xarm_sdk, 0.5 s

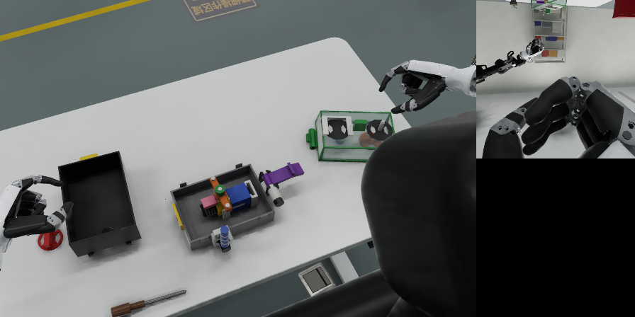R 437 -354 243, 16 95 -28, 99 -16 0, 51, tips -68 106 189, -74 178 204, -73 119 151, -92 124 140, -112 129 130. L 450 286 278, 16 -99 -2, 99 16 -2, 39, tips 48 109 185, 52 184 195, 53 126 143, 74 131 135, 94 134 126. Camera -26 173 968, 51 -22 -83, -39 -92 0
right.set_servo_cartesian([436.7, -354.2, 242.7, -179.3, -73.7, 79.9])
right.set_gripper_position(469)
right.move_thumb(-68.4, 106.5, 188.6)
right.move_index(-74.2, 177.8, 204.3)
right.move_middle(-72.7, 119.1, 151.2)
right.move_ring(-92.2, 123.7, 140.1)
right.move_little(-111.8, 128.6, 130.0)
left.set_servo_cartesian([450.1, 285.6, 278.2, -139.3, 88.2, 139.7])
left.set_gripper_position(367)
left.move_thumb(48.5, 109.4, 185.1)
left.move_index(51.9, 184.2, 195.4)
left.move_middle(53.1, 126.2, 143.4)
left.move_ring(74.0, 130.9, 134.9)
left.move_little(94.4, 134.4, 126.3)

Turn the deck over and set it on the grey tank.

right.set_servo_cartesian([436.7, -354.4, 242.6, -179.3, -73.7, 79.9])
right.set_gripper_position(515)
right.move_thumb(-68.4, 106.7, 188.5)
right.move_index(-74.3, 177.2, 204.3)
left.set_servo_cartesian([443.0, 310.8, 253.7, -177.6, 78.5, 101.2])
left.set_gripper_position(414)
left.move_thumb(48.5, 109.7, 185.1)
left.move_index(52.0, 183.6, 195.4)
